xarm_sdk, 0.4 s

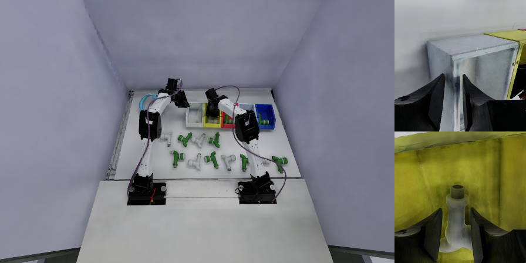R 492 -73 28, 43 5 -90, -17 -98 -13, 35. L 551 95 79, 45 -49 -74, -3 -84 54, 22. Camera -197 32 965, 52 -1 -86, -1 -100 0
right.set_servo_cartesian([491.9, -73.4, 27.7, -171.6, -24.6, -13.3])
right.set_gripper_position(310)
left.set_servo_cartesian([551.2, 94.7, 79.3, 144.0, -23.2, 13.8])
left.set_gripper_position(192)

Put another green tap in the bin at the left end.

right.set_servo_cartesian([481.8, -74.0, 92.8, -171.6, -25.2, -13.2])
right.set_gripper_position(304)
left.set_servo_cartesian([551.0, 94.6, 79.3, 143.9, -23.2, 13.7])
left.set_gripper_position(21)
